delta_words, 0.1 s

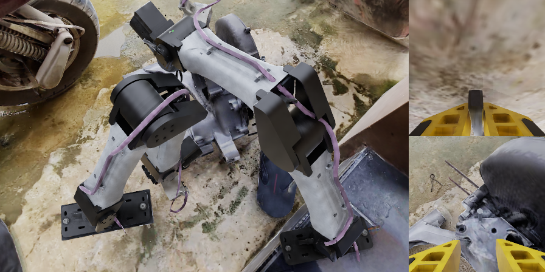R -16 615 454, 28 70 65, 94 -8 -32, 30. L -135 877 221, -19 93 31, -86 0 -52, 9. Camera 899, -1 94 34, 100 1 0

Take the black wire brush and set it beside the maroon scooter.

R right 0 tipaway 0 open 1 L right 5 down 8 tipright 1 close 9
